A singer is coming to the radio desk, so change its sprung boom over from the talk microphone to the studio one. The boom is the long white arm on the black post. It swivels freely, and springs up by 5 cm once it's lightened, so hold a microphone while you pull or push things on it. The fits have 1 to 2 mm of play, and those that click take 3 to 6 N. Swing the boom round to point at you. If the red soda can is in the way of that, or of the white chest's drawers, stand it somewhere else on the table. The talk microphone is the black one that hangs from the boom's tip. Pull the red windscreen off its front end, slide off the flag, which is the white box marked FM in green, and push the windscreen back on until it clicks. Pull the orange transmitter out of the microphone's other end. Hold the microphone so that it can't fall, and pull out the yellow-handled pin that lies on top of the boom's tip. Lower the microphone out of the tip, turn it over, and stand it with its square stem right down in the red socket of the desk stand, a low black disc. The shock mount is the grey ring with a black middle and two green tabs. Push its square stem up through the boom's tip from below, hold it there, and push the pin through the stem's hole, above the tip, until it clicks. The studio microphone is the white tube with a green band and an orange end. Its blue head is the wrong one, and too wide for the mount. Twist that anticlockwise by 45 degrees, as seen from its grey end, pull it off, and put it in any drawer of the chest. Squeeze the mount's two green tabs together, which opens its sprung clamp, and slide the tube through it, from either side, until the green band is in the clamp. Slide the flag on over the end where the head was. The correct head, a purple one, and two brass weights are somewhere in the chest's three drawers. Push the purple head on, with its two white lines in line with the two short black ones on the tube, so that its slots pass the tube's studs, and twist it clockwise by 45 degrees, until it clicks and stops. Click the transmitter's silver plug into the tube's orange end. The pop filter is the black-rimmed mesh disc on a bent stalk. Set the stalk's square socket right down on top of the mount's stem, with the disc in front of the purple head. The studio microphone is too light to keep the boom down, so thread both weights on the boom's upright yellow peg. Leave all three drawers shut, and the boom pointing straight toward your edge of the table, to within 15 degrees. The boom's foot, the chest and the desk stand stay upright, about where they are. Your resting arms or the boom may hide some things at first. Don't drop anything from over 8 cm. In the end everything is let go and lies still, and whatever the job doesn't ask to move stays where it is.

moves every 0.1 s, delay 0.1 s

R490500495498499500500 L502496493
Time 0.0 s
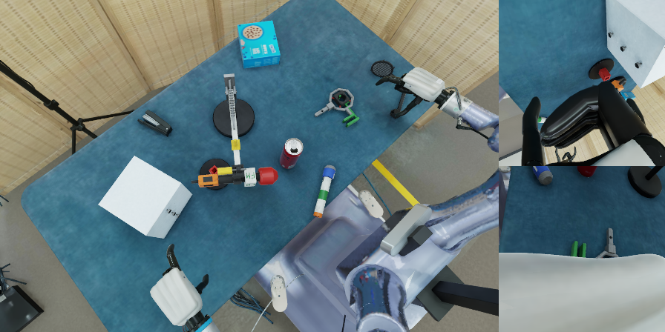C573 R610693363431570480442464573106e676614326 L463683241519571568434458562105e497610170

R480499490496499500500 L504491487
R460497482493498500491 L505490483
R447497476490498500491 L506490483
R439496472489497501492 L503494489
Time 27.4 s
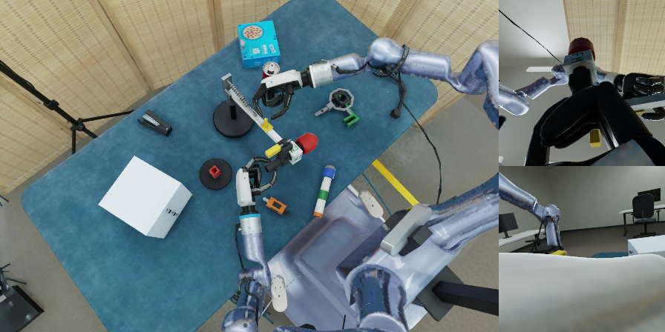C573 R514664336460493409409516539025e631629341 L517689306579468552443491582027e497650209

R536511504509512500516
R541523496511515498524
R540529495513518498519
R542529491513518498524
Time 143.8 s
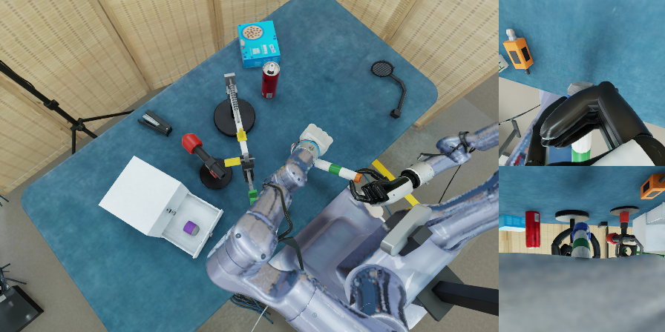C573 R574686297421536549447499415025e668639324 L547700315507590456561531573036e502601252

L500499500490507508490
L499502500495504504490
L496503502
L494504502
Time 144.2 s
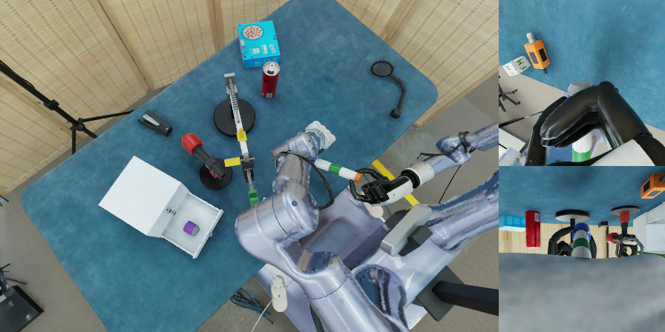C573 R574686298421536550447499415025e668639324 L547700315498586449563541566036e512595259

L494504503
L496502502
L498501501
hold
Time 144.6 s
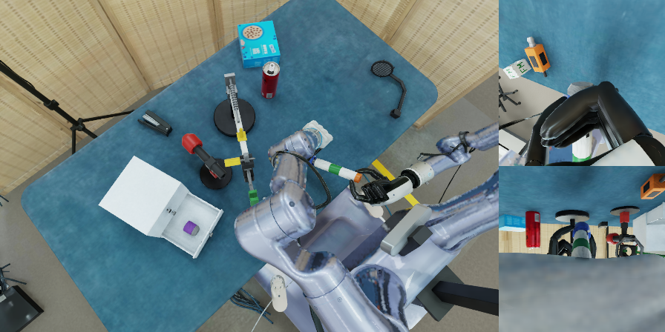C573 R574686297421536550447499415025e668639324 L546701316498586448563541566036e512596260

hold
L496502502
L493504504500501499490
L485503502502500500490
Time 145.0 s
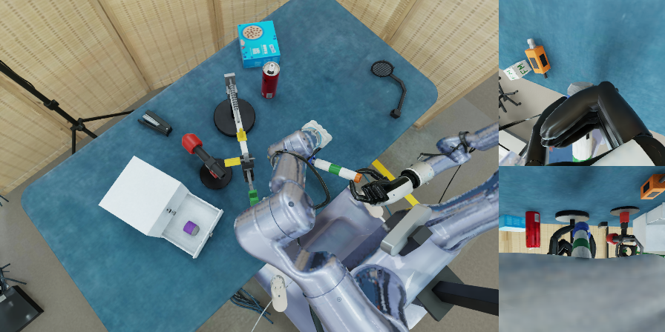C573 R574687297421536549447499415025e668639324 L544701317498586449563541566036e510596258

L478502499504498501490
L470489486508492503490
L466477473512488506490
L463468465514488507490
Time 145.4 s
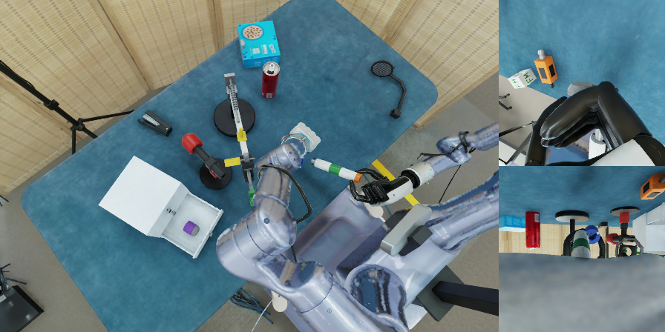C573 R574687297421536549447499415025e668639324 L533697311498591458555536575036e503592248

L463462464514488507490
L465456467512488505490
L467452470510490504490
L465451474508491504490
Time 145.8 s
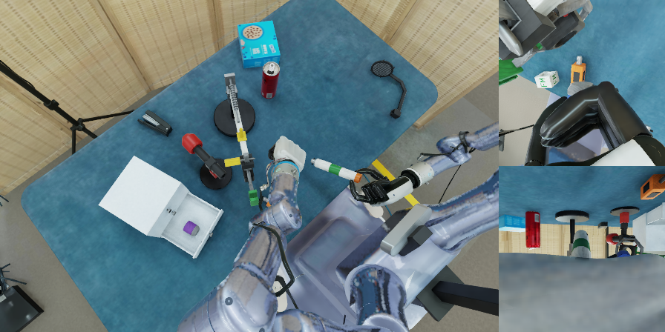C573 R574687297421536549447499415025e668639324 L519680297496596474540526588036e497578226

L464451477506491504490e514466443
L457457483506489504490e515475450
L449463488507488506490
L442482493509484506490
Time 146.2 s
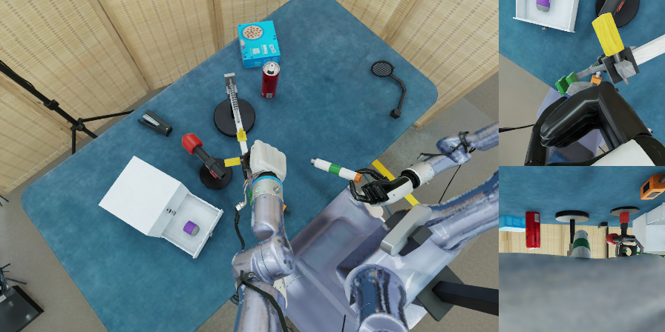C573 R574687297421536549447499415025e668639324 L502662290495598482523519595036e499569207

L438498498510482507490
L441517500512480506490
L445529501514478506490
L457542497514477505490
